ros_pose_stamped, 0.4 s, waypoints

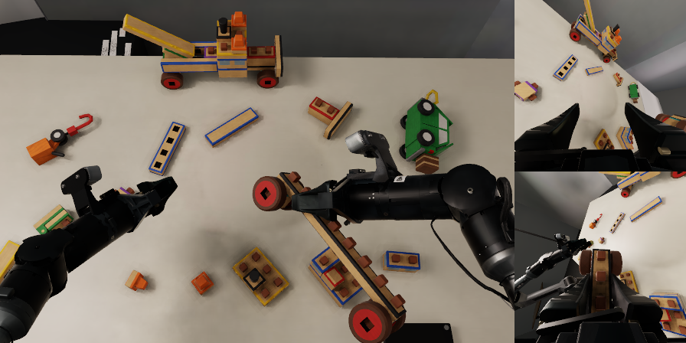R 250 -75 262, 17 81 -56, 31 -58 -75, 31. L 300 173 174, 69 -51 -52, 1 -71 71, 77. Camera 9 5 865, 43 -1 -90, 0 -100 1
right_pose: {position: {x: 0.2499, y: -0.0746, z: 0.2618}, orientation: {x: -0.877, y: -0.100, z: -0.150, w: 0.445}}
right_gripper: {position: 0.0311}
left_pose: {position: {x: 0.3005, y: 0.1727, z: 0.1743}, orientation: {x: 0.858, y: 0.146, z: 0.343, w: 0.353}}
left_gripper: {position: 0.0773}

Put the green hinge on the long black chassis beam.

right_pose: {position: {x: 0.3184, y: -0.0682, z: 0.2563}, orientation: {x: -0.824, y: -0.391, z: -0.249, w: 0.324}}
right_gripper: {position: 0.0189}
left_pose: {position: {x: 0.3128, y: 0.2875, z: 0.0966}, orientation: {x: 0.879, y: 0.289, z: 0.370, w: 0.081}}
left_gripper: {position: 0.0789}
